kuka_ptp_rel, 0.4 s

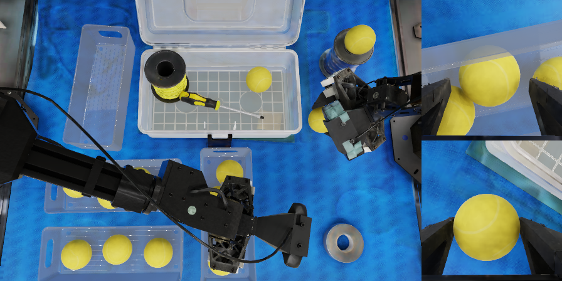R joints -9 -17 65 2 18 -45, 40 -220 49, 6 40 -92, 82 50 28, 52. L joints -17 35 -13 -4 60 -6, -169 -36 50, -9 -13 -99, -98 18 7, 62. Camera -137 10 678, 20 0 -98, 1 -100 0

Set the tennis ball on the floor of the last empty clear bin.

R: PTP_REL {A1 4.22, A2 -15.64, A3 -5.20, A4 -1.74, A5 10.72, A6 -15.74}
R: GRIP(46.3)
L: PTP_REL {A1 4.77, A2 -20.10, A3 22.91, A4 0.23, A5 -19.31, A6 2.98}
L: GRIP(62.4)
